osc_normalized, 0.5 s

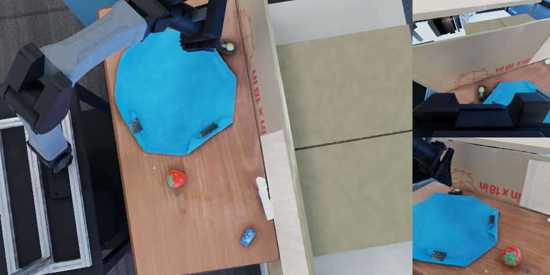R 404 200 62, 70 -25 -67, -32 -95 2, 44. Camera 347 -86 1052, 1 7 -100, 99 -16 0

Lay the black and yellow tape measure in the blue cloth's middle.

[0.118, -0.024, -0.118, -0.003, -0.007, 0.064, -0.20]
